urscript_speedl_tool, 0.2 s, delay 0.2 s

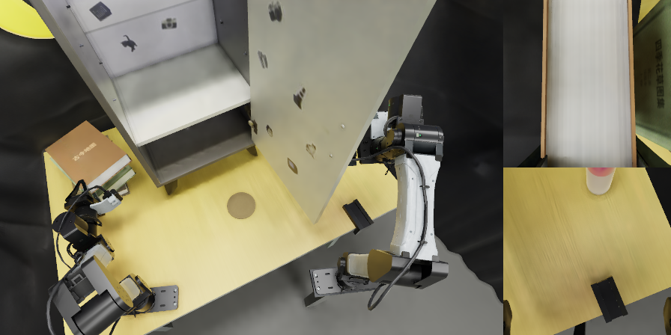R 297 669 425, -5 89 45, 100 2 7, 98. L -521 797 392, -32 10 94, 11 99 -6, 40. Camera 971, -1 87 50, 100 2 0

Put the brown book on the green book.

speedl(in_tool([0.000, 0.000, 0.000, 0.00, 0.00, 0.00]), a=5) # right
rq_move(0) # right
speedl(in_tool([-0.003, 0.017, 0.005, -0.08, 0.02, 0.00]), a=5) # left
rq_move(180) # left
